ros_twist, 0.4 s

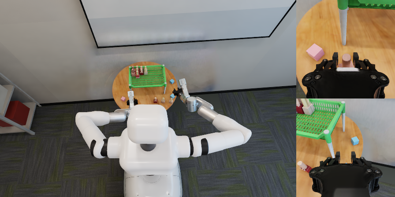R 508 -219 185, 80 23 -56, 28 -96 0, 23. L 483 135 78, 82 9 -56, 11 -99 0, 28. Camera -194 -13 1340, 48 1 -88, -1 -100 -2

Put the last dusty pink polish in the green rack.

right_twist: {linear: {x: 0.000, y: 0.000, z: 0.000}, angular: {x: 0.00, y: 0.00, z: 0.00}}
right_gripper: {position: 0.024}
left_twist: {linear: {x: 0.000, y: -0.002, z: 0.001}, angular: {x: 0.00, y: 0.00, z: 0.00}}
left_gripper: {position: 0.000}
